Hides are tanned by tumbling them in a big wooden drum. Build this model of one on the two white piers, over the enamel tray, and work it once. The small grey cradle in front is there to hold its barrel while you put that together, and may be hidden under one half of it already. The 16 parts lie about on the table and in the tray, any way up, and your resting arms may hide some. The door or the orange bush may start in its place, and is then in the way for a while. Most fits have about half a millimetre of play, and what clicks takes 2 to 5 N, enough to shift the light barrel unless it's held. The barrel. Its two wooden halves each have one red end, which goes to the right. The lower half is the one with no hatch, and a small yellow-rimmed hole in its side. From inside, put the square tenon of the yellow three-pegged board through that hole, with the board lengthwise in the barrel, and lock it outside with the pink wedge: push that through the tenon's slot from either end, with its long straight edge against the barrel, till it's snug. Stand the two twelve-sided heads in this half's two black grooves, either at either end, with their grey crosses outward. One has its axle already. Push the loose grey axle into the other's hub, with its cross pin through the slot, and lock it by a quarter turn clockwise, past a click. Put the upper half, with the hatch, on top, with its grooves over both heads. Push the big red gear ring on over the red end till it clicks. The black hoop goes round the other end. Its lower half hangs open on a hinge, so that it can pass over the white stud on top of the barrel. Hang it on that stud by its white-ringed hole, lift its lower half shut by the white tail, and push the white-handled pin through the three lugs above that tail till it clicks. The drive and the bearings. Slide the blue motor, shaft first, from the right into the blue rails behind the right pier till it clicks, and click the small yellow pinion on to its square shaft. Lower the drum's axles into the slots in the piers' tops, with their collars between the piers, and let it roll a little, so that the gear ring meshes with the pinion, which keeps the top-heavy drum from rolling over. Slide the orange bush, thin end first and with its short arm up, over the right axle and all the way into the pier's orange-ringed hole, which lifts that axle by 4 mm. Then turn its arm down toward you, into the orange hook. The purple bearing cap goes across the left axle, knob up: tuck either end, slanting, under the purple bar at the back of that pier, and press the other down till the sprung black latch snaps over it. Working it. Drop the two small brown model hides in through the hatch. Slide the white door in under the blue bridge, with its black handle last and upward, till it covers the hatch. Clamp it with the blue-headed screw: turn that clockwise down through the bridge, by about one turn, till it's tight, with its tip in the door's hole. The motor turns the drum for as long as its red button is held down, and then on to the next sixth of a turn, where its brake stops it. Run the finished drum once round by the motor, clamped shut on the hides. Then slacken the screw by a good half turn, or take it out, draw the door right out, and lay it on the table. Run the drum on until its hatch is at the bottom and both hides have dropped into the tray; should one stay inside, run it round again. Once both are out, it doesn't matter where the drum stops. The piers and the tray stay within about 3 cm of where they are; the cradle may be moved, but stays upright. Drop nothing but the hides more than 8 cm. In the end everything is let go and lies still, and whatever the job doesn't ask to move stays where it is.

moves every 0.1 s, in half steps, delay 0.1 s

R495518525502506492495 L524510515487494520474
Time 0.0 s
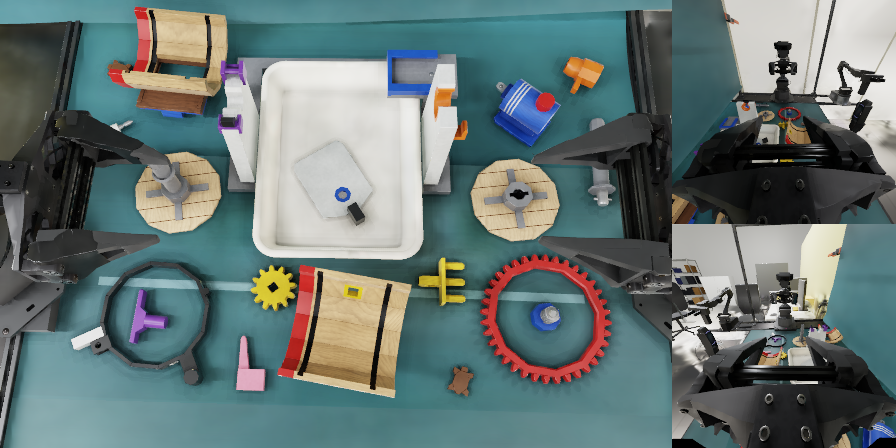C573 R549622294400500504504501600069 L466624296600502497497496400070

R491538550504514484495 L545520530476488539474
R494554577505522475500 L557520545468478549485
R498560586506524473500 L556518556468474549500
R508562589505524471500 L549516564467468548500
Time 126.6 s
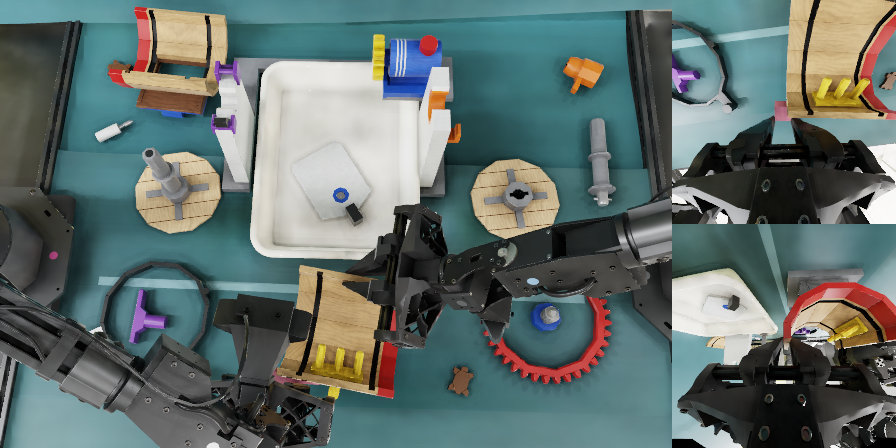C573 R508674288431571512481498402008 L486684255506598521599497485025

hold
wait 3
L504500500503500499490
L509500500
L507500499
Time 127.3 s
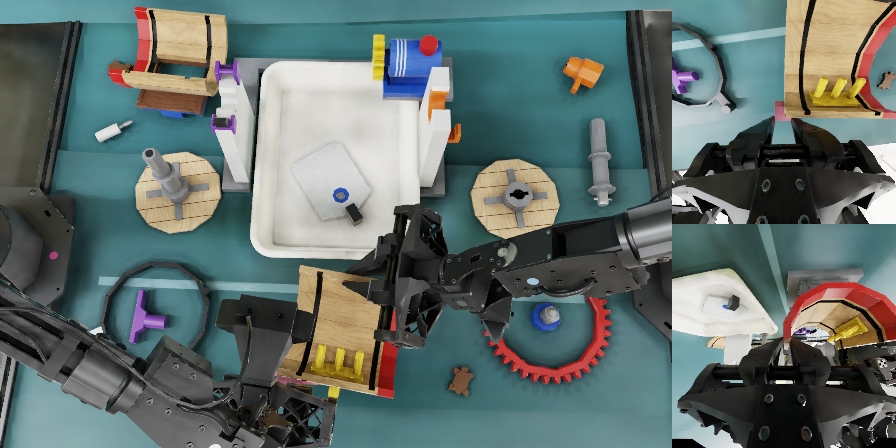C573 R508674288431571512481498402008 L487683255506598521599497485025

L504500500
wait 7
L503500499
hold
L503500499
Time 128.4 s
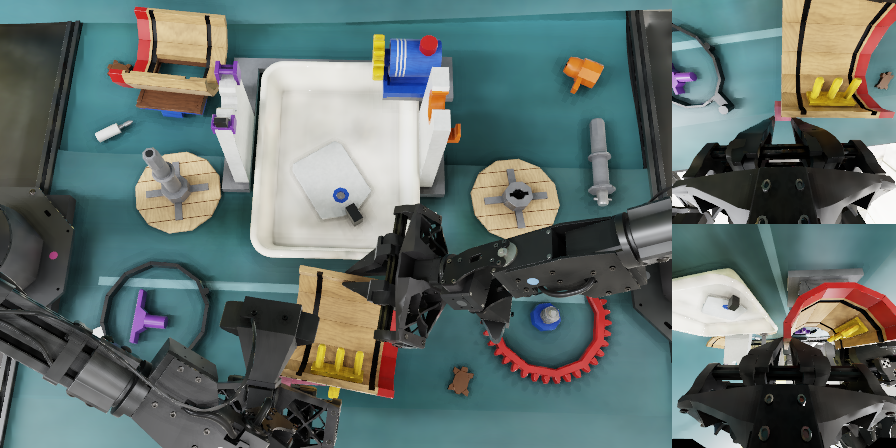C573 R508674288431571512481498402008 L488683255506597522599497485025

L504500500
L505500498
L504500500
L503500499
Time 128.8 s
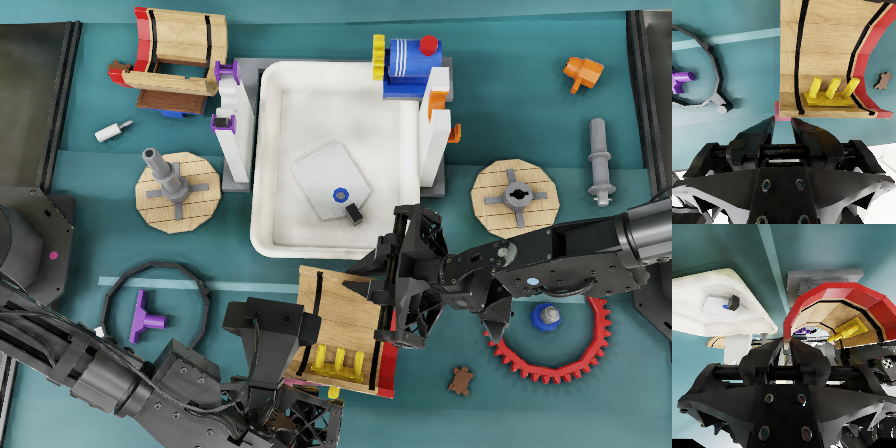C573 R508674288431571512481498402008 L488683255506597522599497485025

L504500500
hold
hold
hold
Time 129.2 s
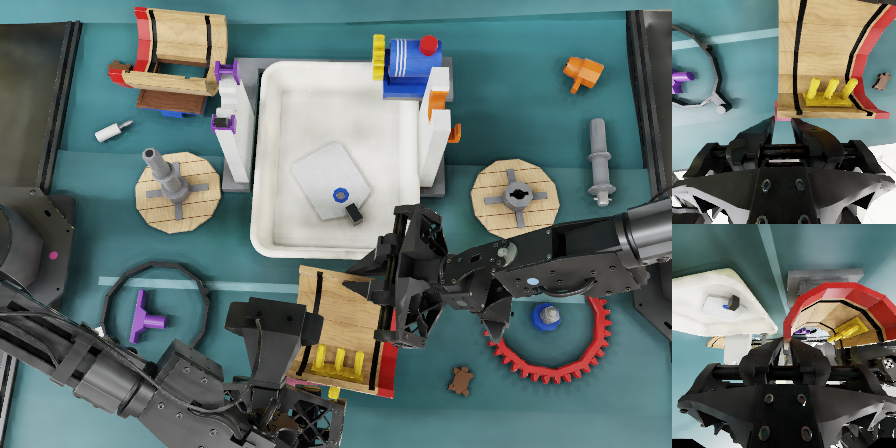C573 R508674288431571512481498402008 L489683255506597522599497485025

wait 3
L506500497
L511500497
L513500498
L513500498
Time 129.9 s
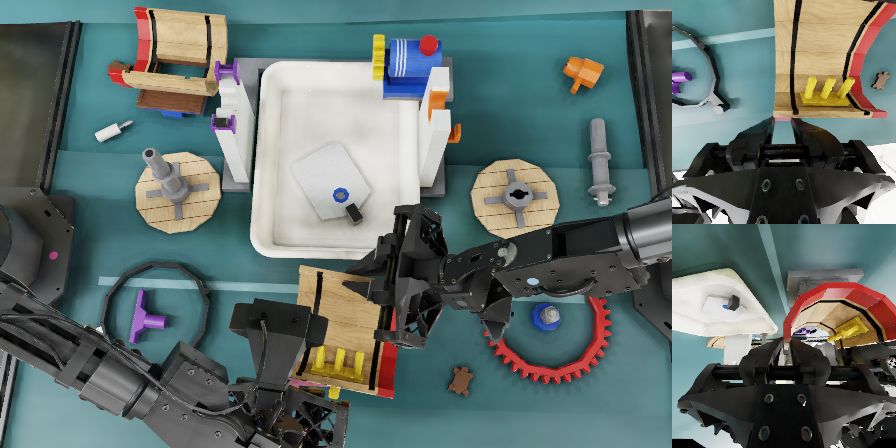C573 R508674288431571512481498402008 L490684255506597522599497485025

L514500496
L514500496
L513500498
L515498497
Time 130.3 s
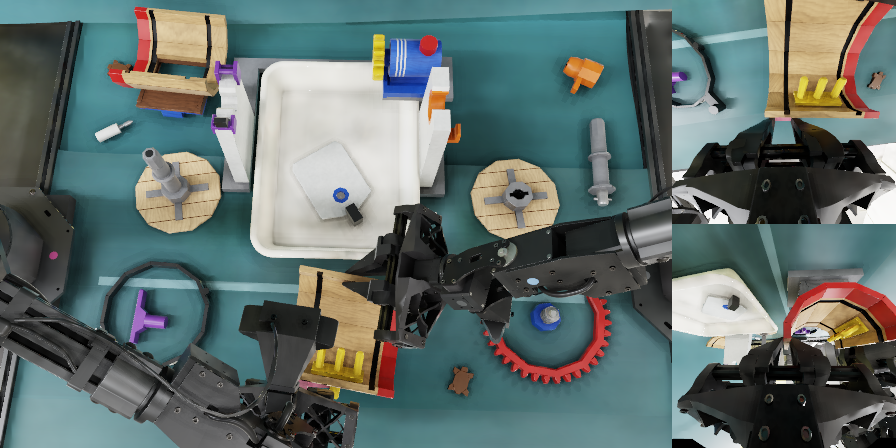C573 R508674288431571512481498402008 L492684254506597522599497485025

L513500498
L513498498
L515498497
L513498498
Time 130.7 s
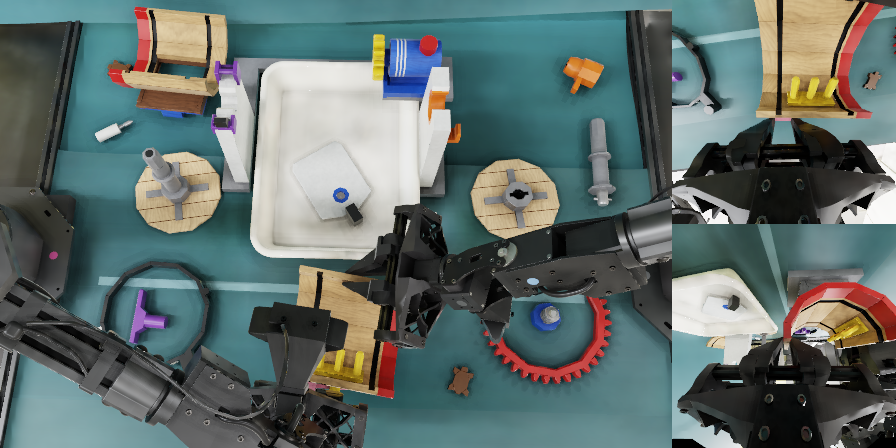C573 R508674288431571512481498402008 L495684254506597522599497485025

L514498496
L515498494
L514498496
L518498496
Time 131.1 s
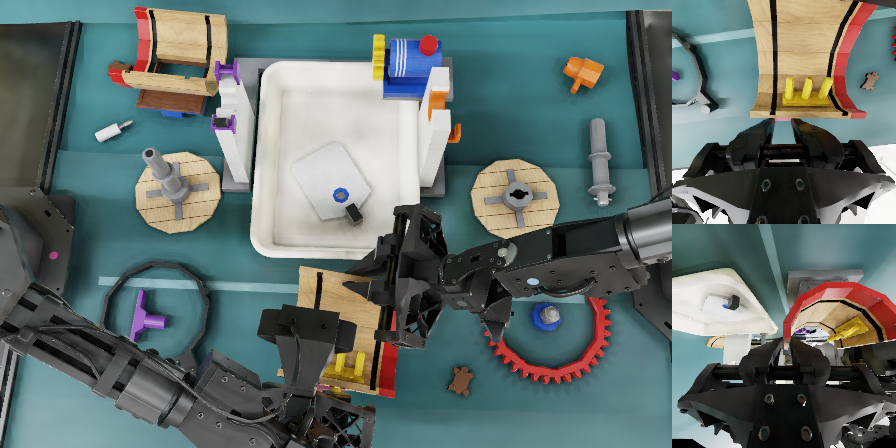C573 R508674288431571512482499402008 L496684253505597523599499485025

L523496496
L521496495
L518496496
L513496498
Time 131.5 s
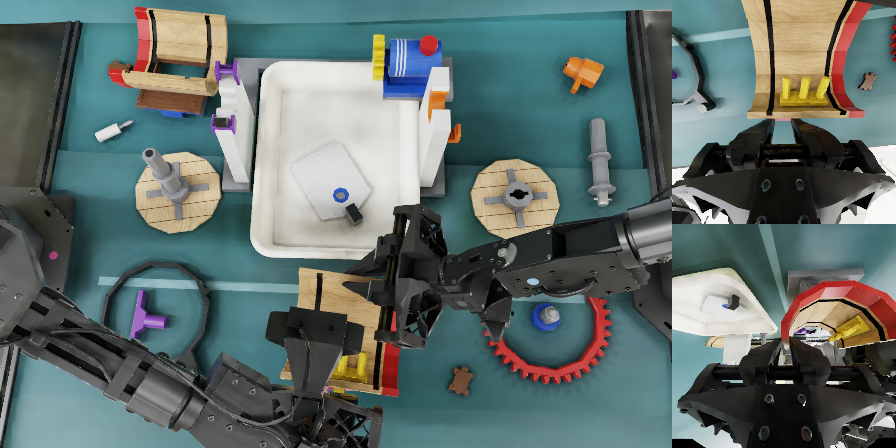C573 R508674288431571512482499402008 L498684253504597523599499486025

L512496500
L510496499
L510496499
L510496499
L509496500
L509496500
L509496500
L509496500
L509496500
R500500500500500500518 L509496500499502497518
R499498502499500502518 L509496500499502497518
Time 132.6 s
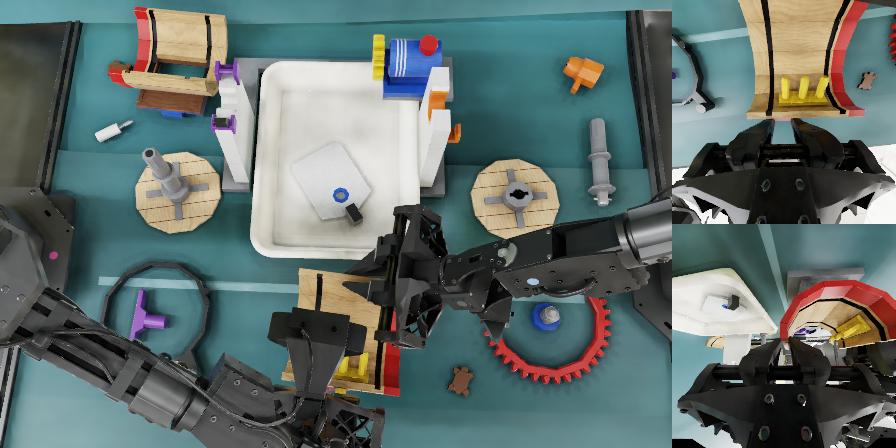C573 R508674288431571512481498402009 L499684253505597523599499485027

R500500500502498501514 L505496498499500497513
hold
R500500496
R500502496
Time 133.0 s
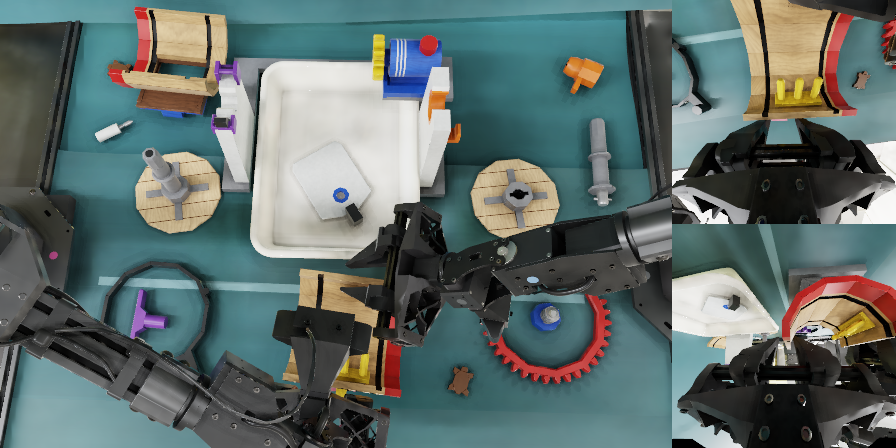C573 R508674288430571512480498402025 L500683253506597522599497484042

hold
R515486494 L497482496
R526472494 L496466491
R536456497498502499529 L494434494498508499500
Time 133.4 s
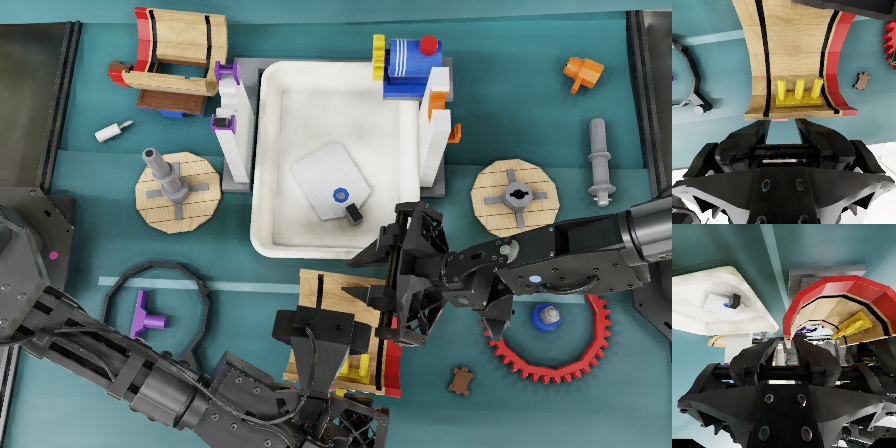C573 R509672288430570512481498402025 L500683253505597523599498485042

R541452500497506496529 L493408496495516497500
R543474533492522489517 L487388511492528493500
R547500560488536484500 L482386524490536492500
R558524585484548480500 L468384542490544492500
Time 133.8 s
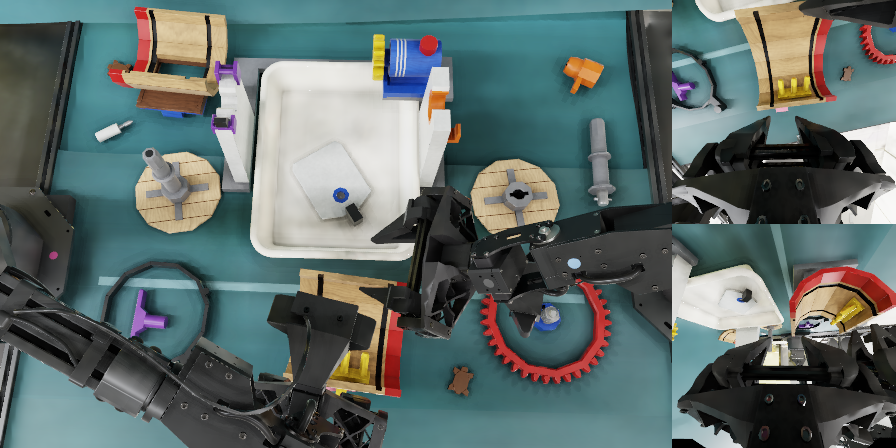C573 R515665291433572516474498403053 L499668254509598519596496472042

R567534599483554477500 L459388557492548493500
R578540595482556474500 L449388563496550491500
R582540587481556473500 L441392566497552489500
R589540574479556472500 L430402564501554487500
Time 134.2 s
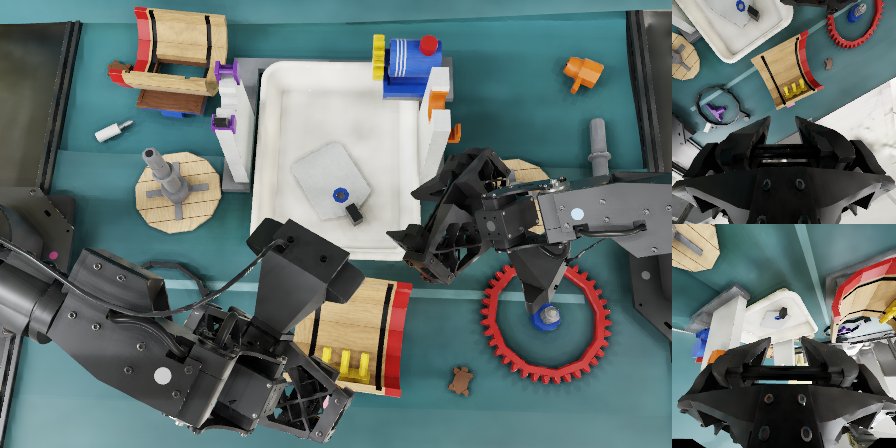C573 R526669308450582527445494417054 L492647263520597511582490444042

R591538562476556473500 L426412564502556485500
R596536549473556474500 L422442562505556482500
R597534540471556475500 L421470561510556482500
R596532525468554475500 L421496557512554482500
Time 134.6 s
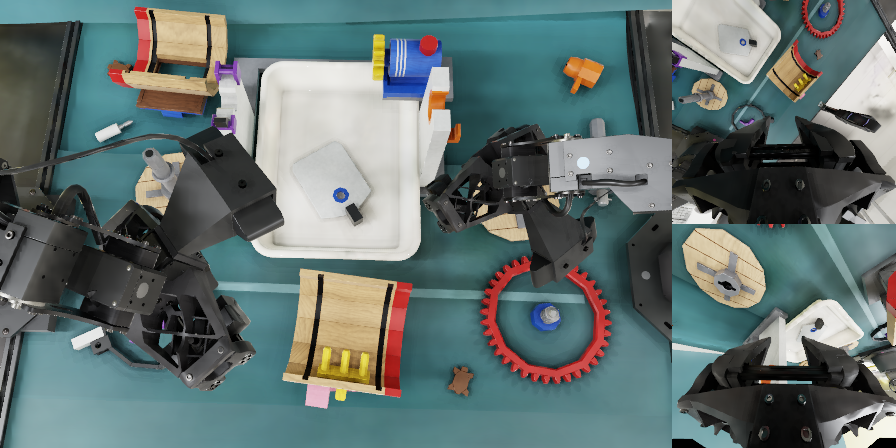C573 R541674319472592528420494441054 L479631275533594504555484418042

R596530516468554475500 L423512553515554481500
R592526503465552476500 L425526550518552480500
R590524495462552477500 L426534548521550479500
R573536488467544482500 L428544543523548479500
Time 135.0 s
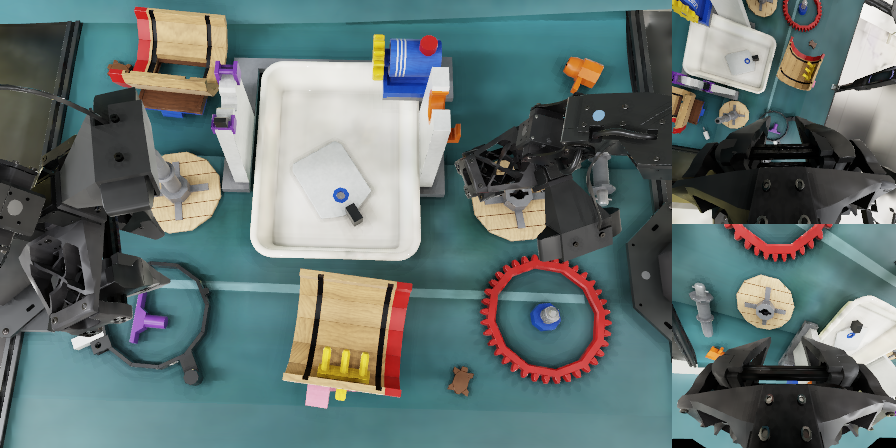C573 R557678323492598516405497470054 L465630285547588500521488403042

R557550484471536486500 L433550538526546478500
R533542486482520490500 L461540522517530486500
R519530490490510492500 L485528506506512497500
R511518492494506494500 L501522498
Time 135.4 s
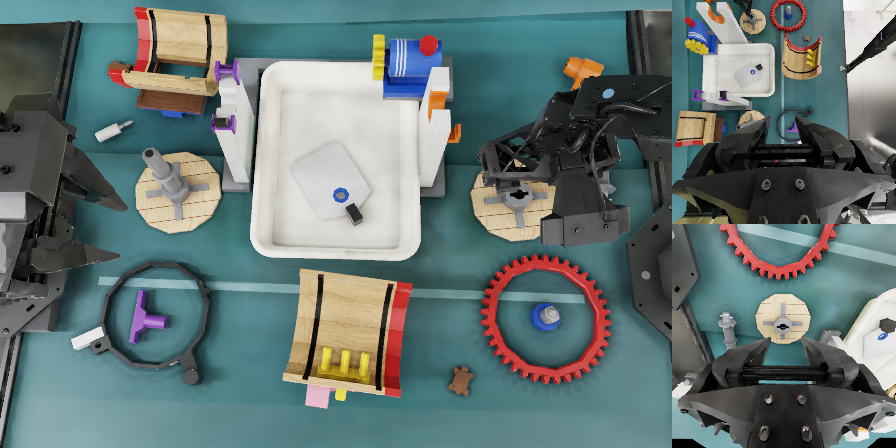C573 R565682322499600504401499487054 L454634291559581498497500400042

R511516492494504494500 L504518497
R510516494495504493500 L504518497
R510516494497502494500 L505518496
R506510497 L504516497
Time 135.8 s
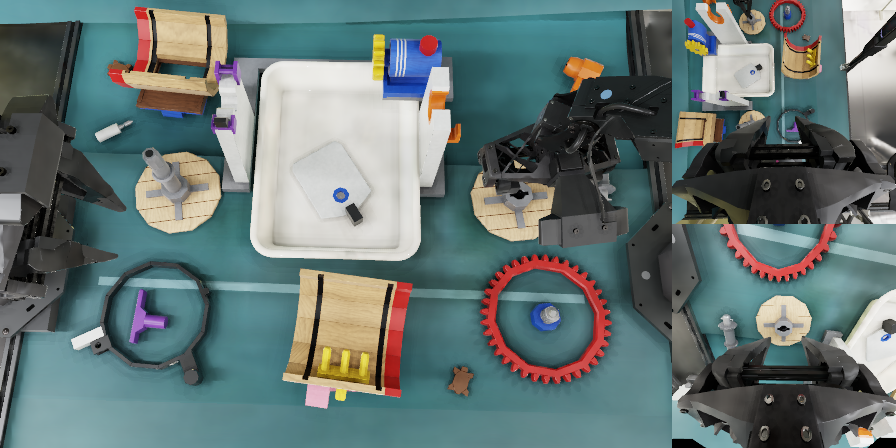C573 R565684321500600503401500488054 L454635291559581498496500400042

R505506496 L503510499
R501504498 L501506498
R501502498
hold
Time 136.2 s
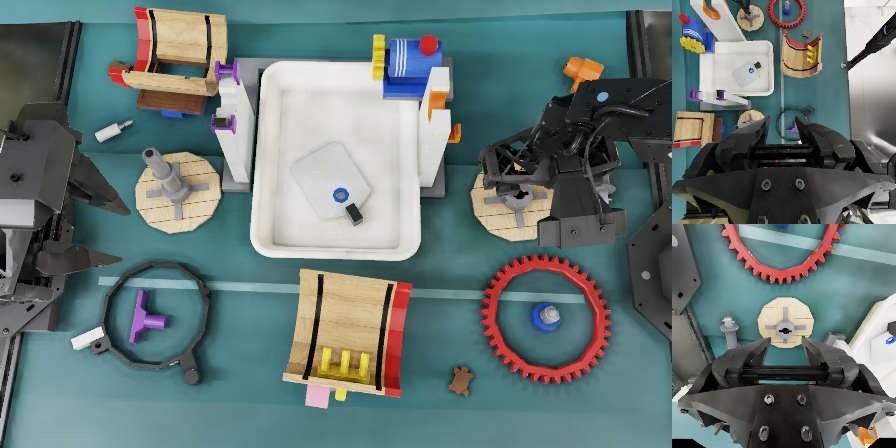C573 R566685321501600502401502489054 L454637291558582498496500400042

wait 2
R502518501499502502500
R504532502
R502538501
R501532503497502501500
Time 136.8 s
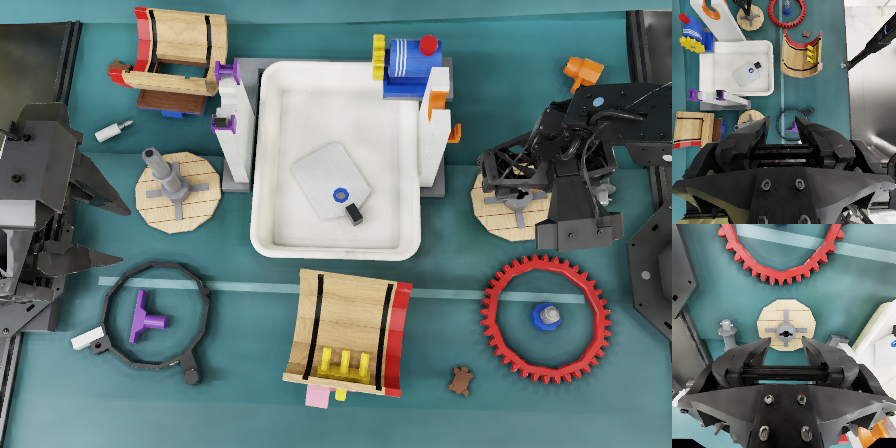C573 R567688321501600501401501490054 L454637291558582498496500400042

R502520501
R501518503
R500518500
R500518500
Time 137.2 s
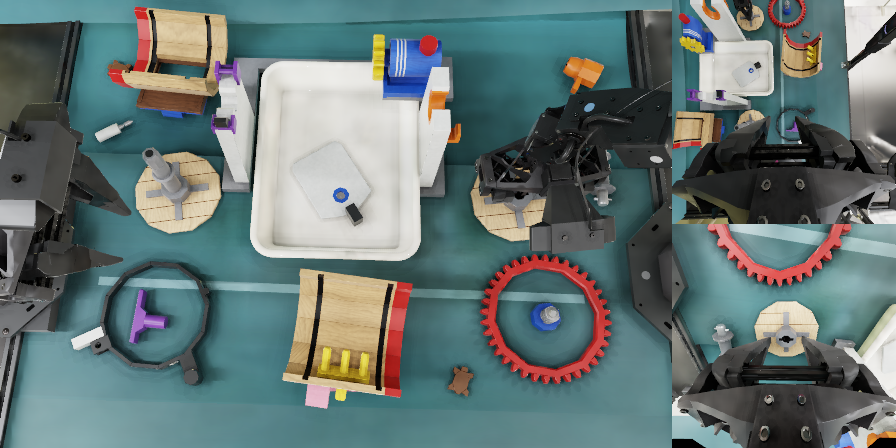C573 R567692321501600500400501491054 L454637291558582498496500400042

R502516501
R502516501
R499514502
R499510502
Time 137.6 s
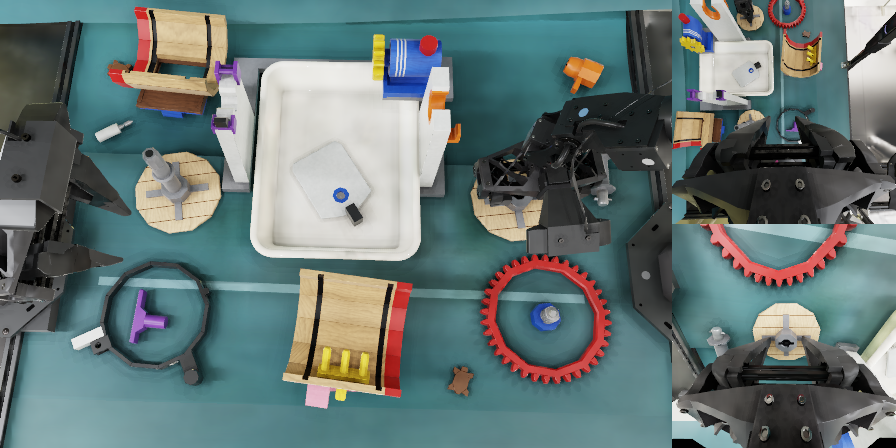C573 R567695321501600500400501491054 L454637291558582498496500400042

R500506500
hold
hold
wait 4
R502502501500498500470
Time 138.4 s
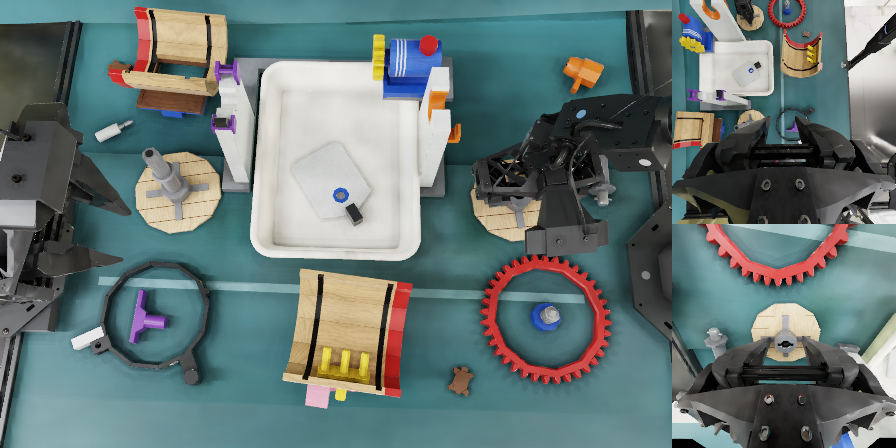C573 R566696321501600500400501491054 L454637291558582498496500400042

R502502501500498500470
R504502500500498500482
R505500498500500500489
R505500498500500500489
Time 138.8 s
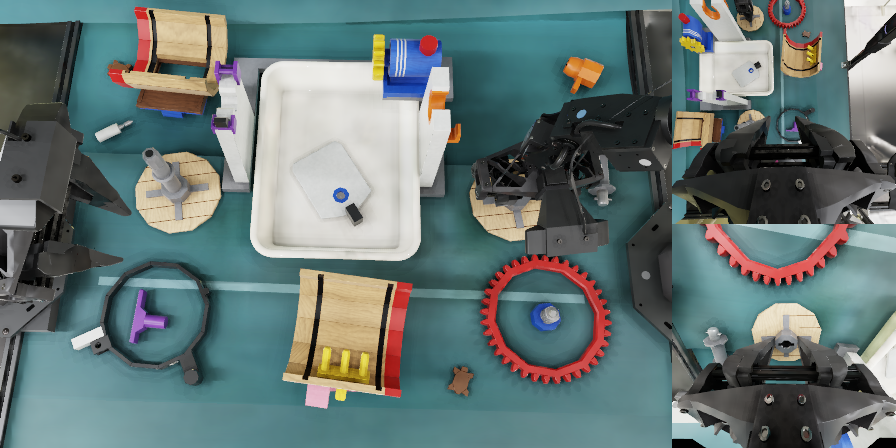C573 R566696321500600501400500490036 L454637291558582498496500400042

R503500499500500500489
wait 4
R502468501
R499436502
R489390508
R473360515503500506490
R479344513503500506490
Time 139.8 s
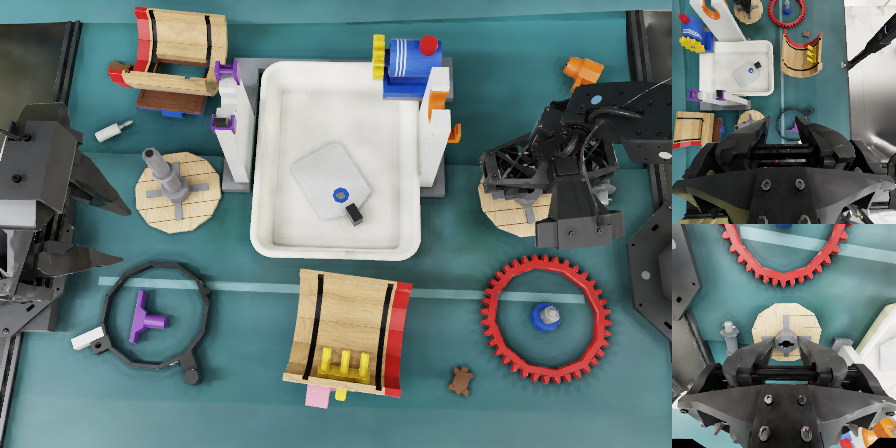C573 R567685321503600499401503490036 L454637291558582498496500400042

R485338510
R476346503506498515490
R463358493509496525490
R417404481512494545490
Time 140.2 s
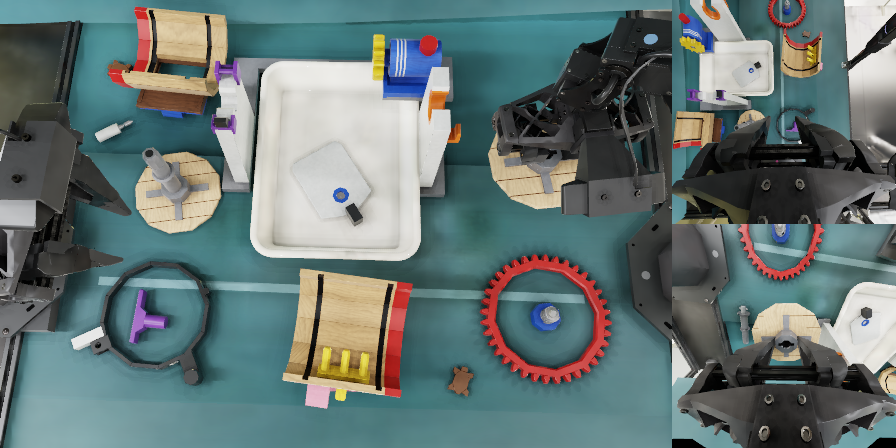C573 R565661322500600501401500490036 L454637291558582498496500400042

R376442473512490561490
R355458465511490570490
R355454461508494573490
R369448453504496571490
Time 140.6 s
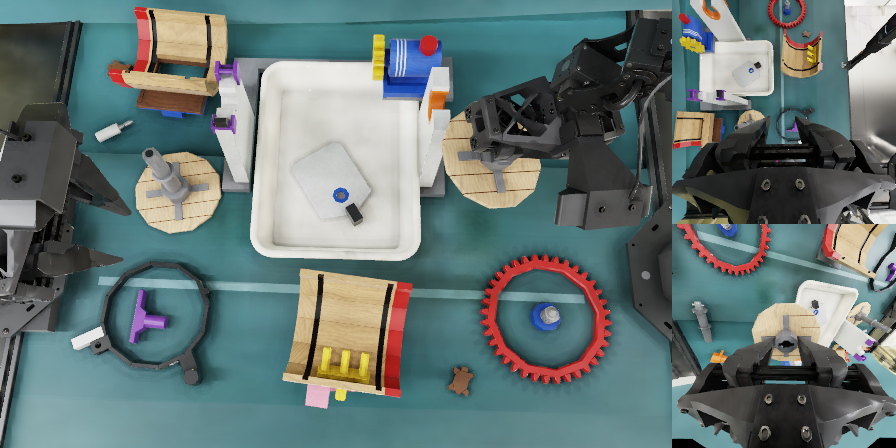C573 R546652317467594506406468484036 L454637291558582498496500400042

R378442448503496570490
R385430443500498571490
R391418440497500571490
R403406440494502572490
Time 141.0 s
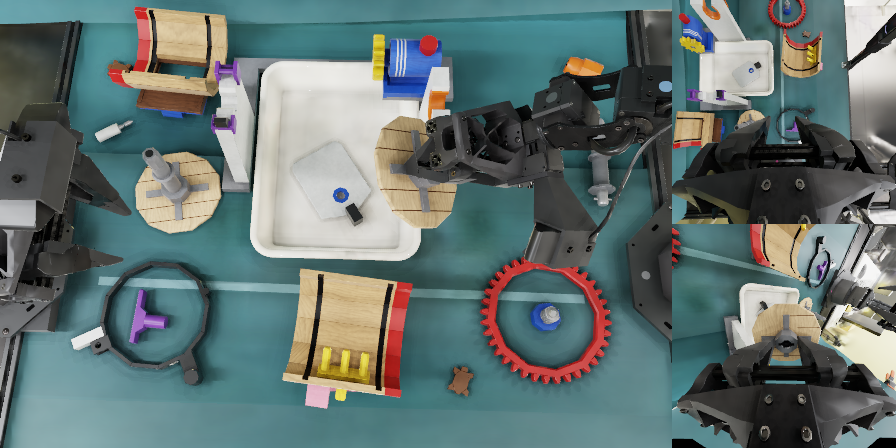C573 R525643309432573506427434481036 L454637291558582498496500400042

R415400439492502573490
R432394442489504574490
R444388444487506573490
R460422432480506565490
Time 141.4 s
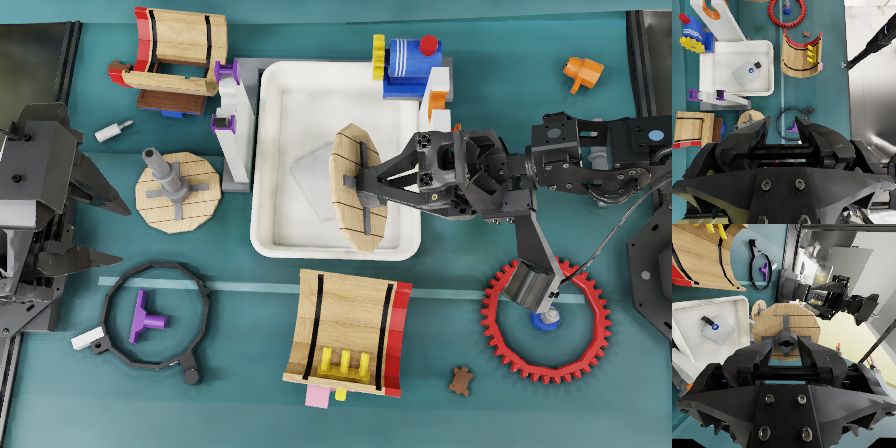C573 R511628299408539505460410485036 L454637291558582498496500400042

R470460422478504556490
R488522411480504541490
R501566407480506528490
R527590414484510521490
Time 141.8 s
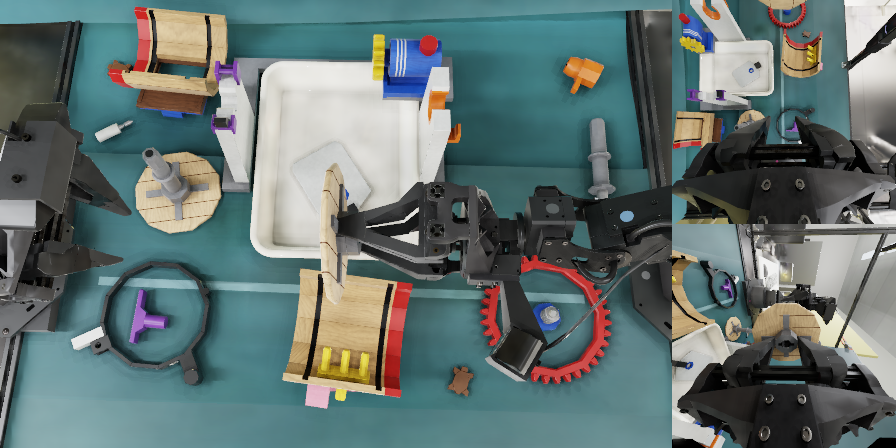C573 R506627285401513505487401497036 L454637291558582498496500400042

R545596427489512519490
R559588446497514519490
R567582462504516518490
R546576479504510514490
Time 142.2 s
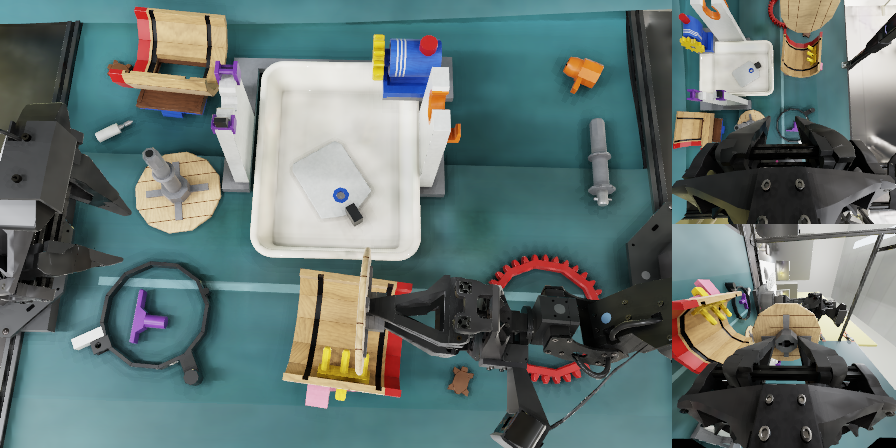C573 R514647273401505511495400501036 L454637291558582498496500400042

R525572488501504510490
R507558499498502508490
R503546499499500506490
R500518496499498506490
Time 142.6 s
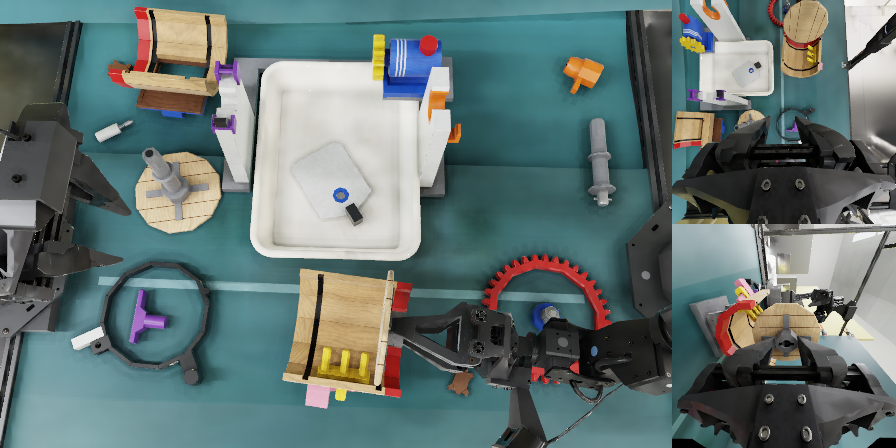C573 R519661271401502515497400500036 L454637291558582498496500400042

R500500496499498506490
R500488496496498507490
R500486496496500507490
R500488496497500505490
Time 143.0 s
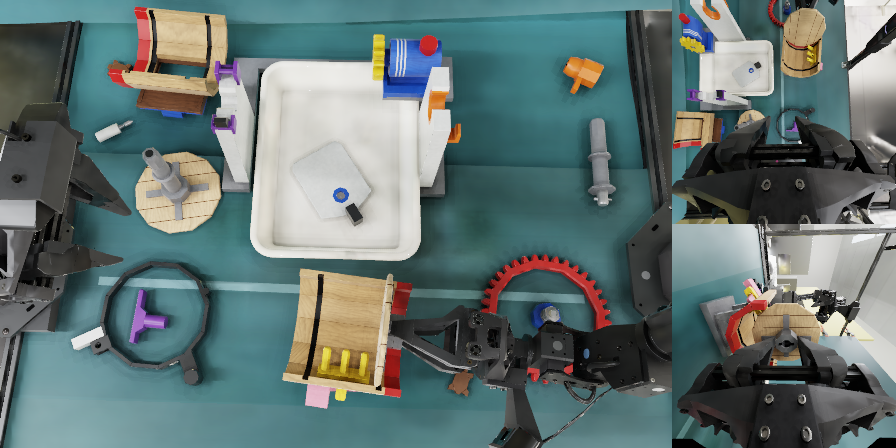C573 R519664271401502515498400499036 L454637291558582498496500400042

R500486496497498505490
R498488495
R500488496
R501492498
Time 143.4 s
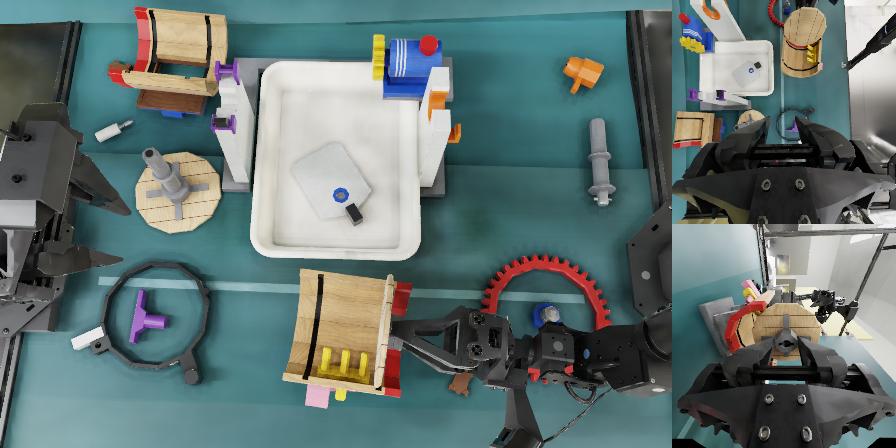C573 R519664271401501514499400500036 L454637291558582498496500400042

R501492498
R499494497
R499494497
hold
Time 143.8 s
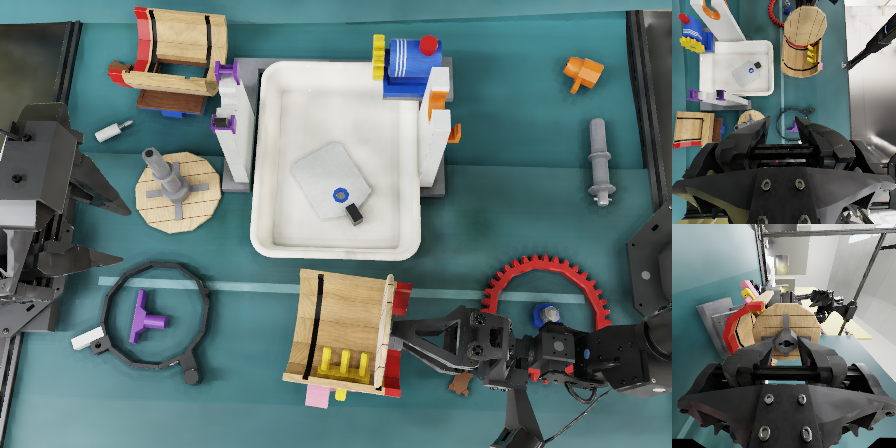C573 R519663271401500514500400500036 L454637291558582498496500400042

hold
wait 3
R503506499
R504510500500502500490
R505516498
